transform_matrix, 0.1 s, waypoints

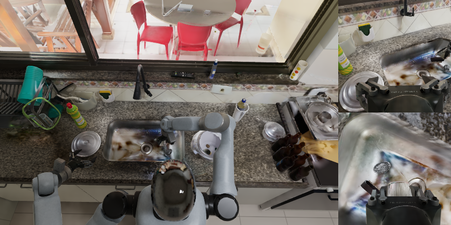R 469 53 154, 2 16 -99, -39 91 14, 53. L 301 461 373, 76 -30 -58, -38 -92 -3, 102. Camera -157 19 1479, 56 -1 -83, 1 -100 2
right matrix: -0.922 -0.386 0.024 0.469 -0.378 0.912 0.159 0.053 -0.083 0.138 -0.987 0.154; gripper: 0.053
left matrix: 0.527 -0.380 0.761 0.301 -0.239 -0.925 -0.296 0.461 0.816 -0.026 -0.578 0.373; gripper: 0.102

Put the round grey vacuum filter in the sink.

right matrix: -0.937 -0.350 0.005 0.470 -0.343 0.921 0.186 0.064 -0.070 0.172 -0.983 0.118; gripper: 0.013
